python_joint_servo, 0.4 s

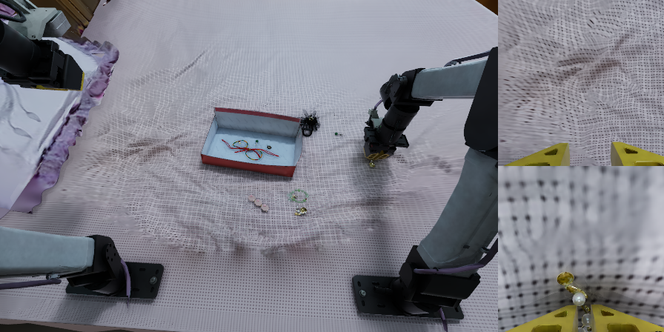R joints -5 117 81 -53 0 -1, 370 -342 13, -1 -1 -100, -7 -100 1, 7. L joints 14 77 99 -83 6 12, 278 360 310, 48 2 -87, 1 -100 -2, 22. Camera -69 -5 548, 59 6 -81, 6 -100 -3
right.servo_j([-0.083, 2.050, 1.406, -0.932, 0.008, -0.014])
right.gripper.move(0.007)
left.servo_j([0.237, 1.348, 1.724, -1.446, 0.096, 0.206])
left.gripper.move(0.022)

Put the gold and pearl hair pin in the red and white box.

right.servo_j([-0.080, 2.043, 1.409, -0.944, 0.004, -0.019])
right.gripper.move(0.000)
left.gripper.move(0.023)
